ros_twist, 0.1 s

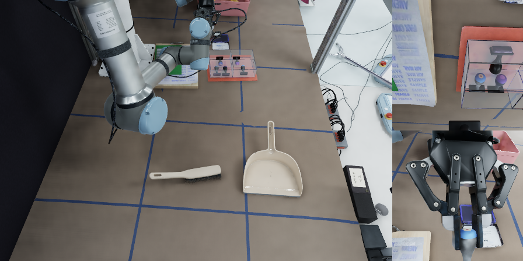R 416 -4 172, 11 74 -67, 99 -2 14, 29. L 416 42 173, 11 -75 -66, 99 14 0, 23. Camera 417 -1132 1000, -3 57 -82, 100 6 1

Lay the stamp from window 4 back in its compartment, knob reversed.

right_twist: {linear: {x: 0.004, y: 0.014, z: -0.012}, angular: {x: 0.00, y: 0.00, z: 0.00}}
right_gripper: {position: 0.027}
left_twist: {linear: {x: 0.000, y: 0.000, z: 0.000}, angular: {x: 0.00, y: 0.00, z: 0.00}}
left_gripper: {position: 0.000}
